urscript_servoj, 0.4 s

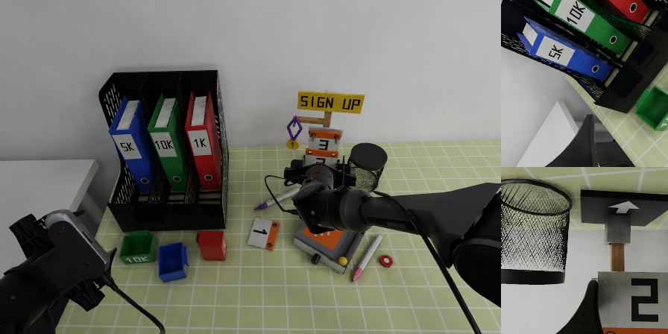R joints 41 119 -69 -91 46 -57, 462 -114 98, 84 -23 -48, 23 97 -6, 71. L joints -8 38 -24 9 25 45, 232 285 210, 84 -2 -54, -47 -52 -71, 69. Camera 23 24 591, 67 4 -74, 0 -100 -5
servoj([0.7080, 2.0755, -1.2079, -1.5818, 0.7983, -1.0030]) # right
rq_move(72) # right
servoj([-0.1318, 0.6548, -0.4158, 0.1635, 0.4310, 0.7910]) # left
rq_move(78) # left

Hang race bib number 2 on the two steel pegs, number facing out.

servoj([0.6850, 2.0602, -1.2307, -1.6017, 0.8009, -1.0290]) # right
rq_move(88) # right
rq_move(79) # left
